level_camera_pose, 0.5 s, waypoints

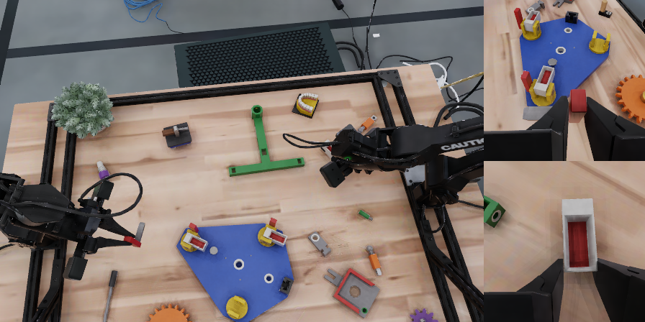R 234 855 396, -29 86 42, 79 -3 61, 22. L -234 706 154, 78 61 -14, -17 -1 -99, 10. Camera 884, -1 91 41, 100 2 0
R558714349471586542579497561022 L442676289578561486483499401010

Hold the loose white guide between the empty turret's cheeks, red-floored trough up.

R548697331460586533569505572012 L466672268570567476469499405000
